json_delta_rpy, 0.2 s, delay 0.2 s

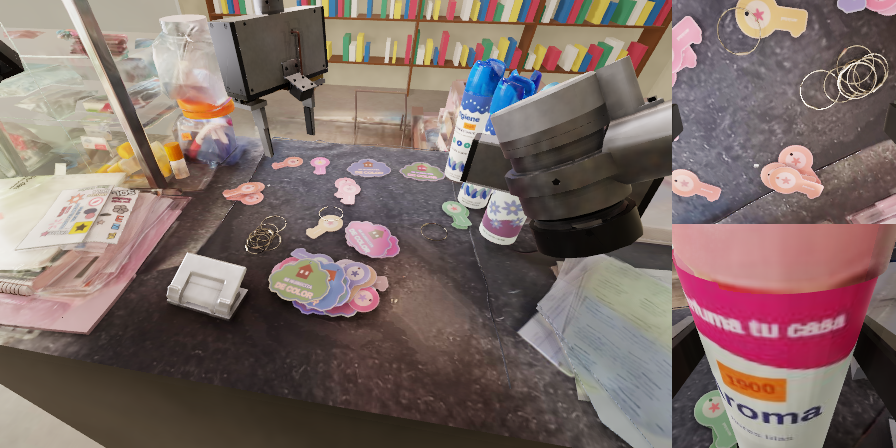R 566 -191 178, 91 -29 -31, -30 -95 0, 55. L 585 156 168, -4 -7 -100, -86 51 0, 82. Base. Head 9 41. Camera 140 13 394, 74 12 -66, 16 -99 0

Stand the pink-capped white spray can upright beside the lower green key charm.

{"right": {"position": {"x": -0.2, "y": 1.4, "z": -18.6}, "rotation": {"roll": -1.0, "pitch": 0.3, "yaw": 0.0}, "grip": 0.48}}
